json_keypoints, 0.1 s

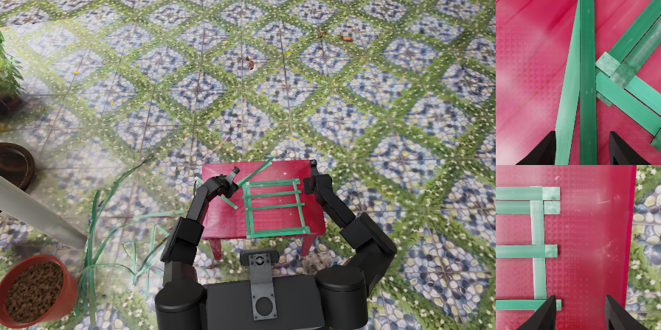R 490 -284 99, 35 0 -94, -1 -100 0, 33. L 567 57 34, 38 -46 -80, -78 -63 -1, 35. Camera -86 28 1245, 53 -3 -85, -9 -100 -2
{"right": {"points": [448.8, -284.0, 211.4, 490.6, -257.9, 98.9, 490.3, -310.6, 98.9]}, "left": {"points": [521.2, 112.4, 130.5, 545.8, 40.0, 34.1, 588.6, 74.6, 34.7]}}

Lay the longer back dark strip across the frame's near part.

{"right": {"points": [449.0, -284.0, 211.4, 490.8, -257.3, 98.9, 490.5, -311.2, 98.8]}, "left": {"points": [520.4, 109.6, 117.5, 543.2, 37.2, 20.4, 587.1, 72.2, 20.8]}}
